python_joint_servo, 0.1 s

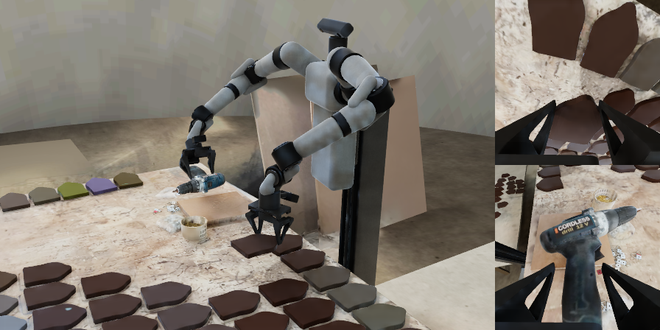R joints -34 65 -51 -101 27 -3 -56, 414 -143 95, -1 76 -65, 100 -1 -2, 76. L joints -52 75 -63 -93 -41 -45 -48, 366 363 90, 1 0 -100, -49 87 0, 72. Camera 914 1700 824, -32 -88 -34, -94 34 0
right.servo_j([-0.597, 1.135, -0.882, -1.763, 0.465, -0.057, -0.983])
right.gripper.move(0.076)
left.servo_j([-0.904, 1.313, -1.100, -1.617, -0.713, -0.782, -0.839])
left.gripper.move(0.072)

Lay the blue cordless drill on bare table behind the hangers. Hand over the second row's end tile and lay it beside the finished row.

right.servo_j([-0.603, 1.132, -0.880, -1.767, 0.468, -0.056, -0.985])
right.gripper.move(0.036)
left.servo_j([-0.906, 1.309, -1.099, -1.614, -0.707, -0.789, -0.852])
left.gripper.move(0.031)
